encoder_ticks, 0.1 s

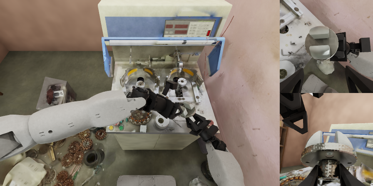R joints 22 -10 -4 94 -27 42 55, 429 -180 207, 62 65 43, 65 -74 17, 30. L joints 46 43 -75 -118 96 37 -18, 419 -95 284, 11 -77 -63, -71 -51 49, 61. Torso joints -135. Base. Head 0 58. Camera 160 60 831, 53 0 -85, 0 -100 0
2294,1933,2005,3117,1742,2521,2672,30,2574,2537,1192,709,3137,2470,1848,61,-135,0,0,2048,2048,2707

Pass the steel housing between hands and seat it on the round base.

2294,1933,2005,3117,1743,2521,2672,0,2574,2536,1192,716,3141,2470,1862,62,-135,0,0,2048,2048,2707
